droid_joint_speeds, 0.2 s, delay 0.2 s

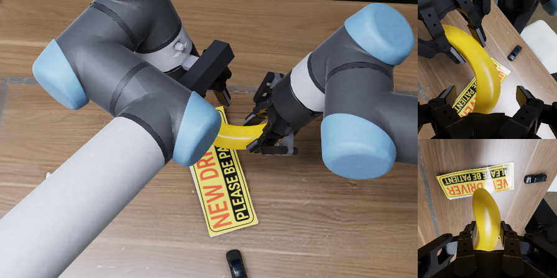R joints -189 -108 117 -92 -65 73, 361 -66 272, -5 43 -90, -99 -12 0, 33. L joints -216 -94 108 -104 -116 90, 378 9 273, -26 -35 -90, -81 59 0, 85. Camera 37 2 1025, 38 1 -92, 1 -100 0

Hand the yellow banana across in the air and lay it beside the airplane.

[0.00, 0.00, 0.00, 0.00, 0.00, 0.00, 1.00, 0.00, 0.00, -0.01, 0.01, -0.01, 0.02, 0.47]
